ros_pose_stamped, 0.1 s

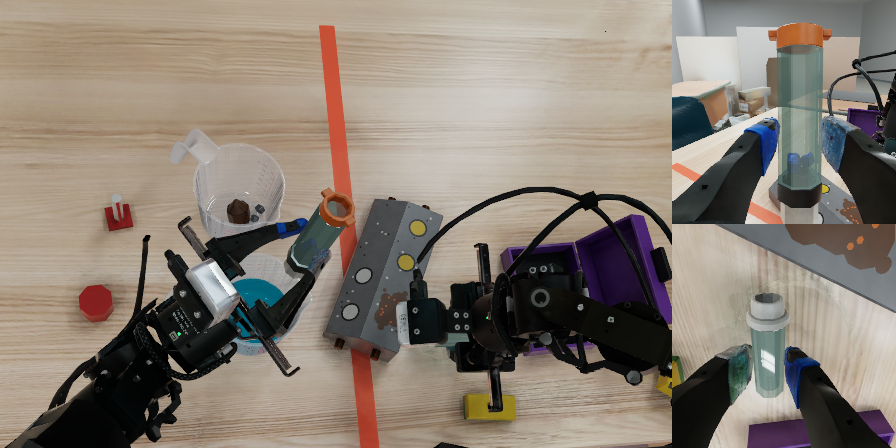R 216 -103 18, 12 9 -99, 99 -2 12, 19. L 265 75 188, 51 -80 32, -84 -54 -1, 27. Camera 1 202 865, 37 -20 -91, -8 -98 18
right_pose: {position: {x: 0.2161, y: -0.1026, z: 0.0177}, orientation: {x: 0.709, y: 0.701, z: 0.076, w: 0.008}}
right_gripper: {position: 0.0190}
left_pose: {position: {x: 0.2651, y: 0.0750, z: 0.1877}, orientation: {x: 0.510, y: -0.285, z: 0.713, w: 0.387}}
left_gripper: {position: 0.0269}

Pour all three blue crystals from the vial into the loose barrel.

right_pose: {position: {x: 0.2132, y: -0.1035, z: 0.0146}, orientation: {x: 0.709, y: 0.701, z: 0.074, w: 0.006}}
right_gripper: {position: 0.0000}
left_pose: {position: {x: 0.2652, y: 0.0752, z: 0.1878}, orientation: {x: 0.510, y: -0.286, z: 0.714, w: 0.386}}
left_gripper: {position: 0.0000}
